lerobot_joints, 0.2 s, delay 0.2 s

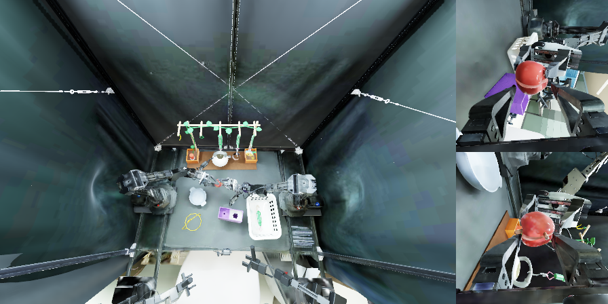R joints -7 11 36 13 -40 -99, 93 54 191, 25 96 -16, 3 15 99, 48. L joints 33 -9 51 -105 46 40, 69 78 198, -24 -92 -30, -7 -30 95, 59. Camera -217 19 1254, 44 -1 -90, 2 -100 2
{"right_j1.pos": -7.3, "right_j2.pos": 10.9, "right_j3.pos": 36.5, "right_j4.pos": 13.2, "right_j5.pos": -40.0, "right_j6.pos": -99.4, "right_grip.pos": 79, "left_j1.pos": 33.4, "left_j2.pos": -9.0, "left_j3.pos": 50.9, "left_j4.pos": -105.2, "left_j5.pos": 45.6, "left_j6.pos": 40.2, "left_grip.pos": 99}

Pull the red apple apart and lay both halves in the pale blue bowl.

{"right_j1.pos": -7.3, "right_j2.pos": 10.9, "right_j3.pos": 36.4, "right_j4.pos": 13.2, "right_j5.pos": -40.0, "right_j6.pos": -99.4, "right_grip.pos": 59, "left_j1.pos": 31.1, "left_j2.pos": -6.7, "left_j3.pos": 49.5, "left_j4.pos": -108.1, "left_j5.pos": 44.2, "left_j6.pos": 42.5, "left_grip.pos": 100}
